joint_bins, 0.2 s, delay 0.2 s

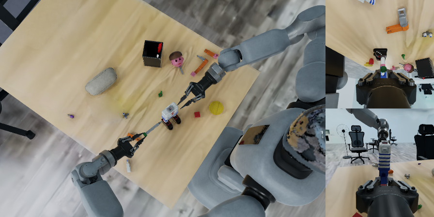R joints -28 26 -50 107 47 13 -24, 367 -26 132, 25 93 -26, 97 -26 0, 19. L joints -10 -31 79 -71 120 25 -74, 425 180 136, -23 -83 -51, 96 -27 -1, 18. Camera 251 250 1356, 14 -18 -97, -82 -57 -1

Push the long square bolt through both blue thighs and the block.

128 130 128 128 128 127 129 47 128 128 128 128 128 128 128 0
